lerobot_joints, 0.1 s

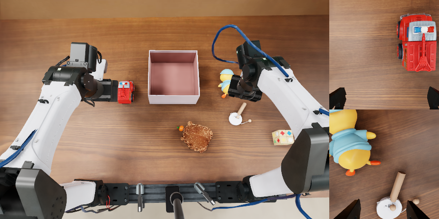R joints 5 99 70 -54 11 23, 334 -255 99, 13 -19 -97, -33 -93 14, 46. L joints -4 89 68 -54 -2 -2, 327 231 139, 26 0 -96, -3 -100 -1, 79. Camera 61 29 780, 30 -1 -95, -2 -100 0
{"right_j1.pos": 4.9, "right_j2.pos": 98.6, "right_j3.pos": 70.1, "right_j4.pos": -54.5, "right_j5.pos": 11.2, "right_j6.pos": 22.8, "right_grip.pos": 50, "left_j1.pos": -3.9, "left_j2.pos": 88.6, "left_j3.pos": 67.5, "left_j4.pos": -53.7, "left_j5.pos": -1.7, "left_j6.pos": -2.0, "left_grip.pos": 86}

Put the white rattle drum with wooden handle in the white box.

{"right_j1.pos": 3.3, "right_j2.pos": 90.5, "right_j3.pos": 62.6, "right_j4.pos": -52.2, "right_j5.pos": 10.0, "right_j6.pos": 29.7, "right_grip.pos": 48, "left_j1.pos": -3.9, "left_j2.pos": 88.6, "left_j3.pos": 67.5, "left_j4.pos": -53.7, "left_j5.pos": -1.7, "left_j6.pos": -2.0, "left_grip.pos": 87}
